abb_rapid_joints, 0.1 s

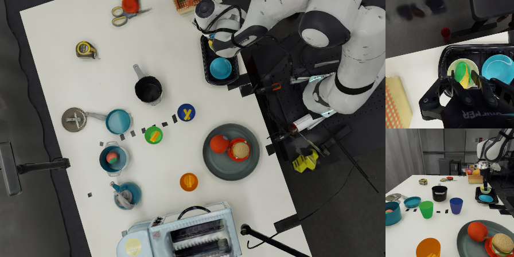R joints -57 29 9 -127 -19 145 -20, 320 -378 45, -21 4 -98, 21 98 0, 49. Camera 586 53 1369, -3 -8 -100, -95 32 0
MoveAbsJ [-56.8,28.8,8.8,-126.7,-18.6,144.7,-20.1], vmax, fine, tool0;
g_MoveTo 48.9;

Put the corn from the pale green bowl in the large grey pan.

MoveAbsJ [-56.9,28.5,8.9,-127.0,-18.5,144.5,-20.2], vmax, fine, tool0;
